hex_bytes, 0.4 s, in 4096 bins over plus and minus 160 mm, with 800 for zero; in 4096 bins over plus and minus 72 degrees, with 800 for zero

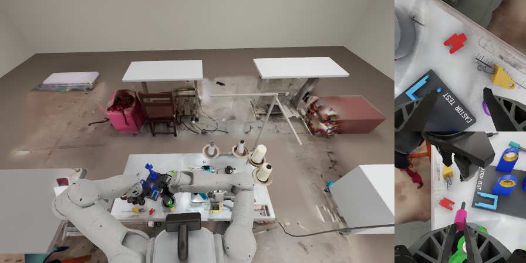R -243 1016 370, -57 82 1, 12 7 99, 12. L -372 1101 370, 1 100 2, -83 2 -55, 57. Camera 1216, -2 75 66, 100 2 0

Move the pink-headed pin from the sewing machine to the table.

83780F8178188047DAFFF800800800800800800487
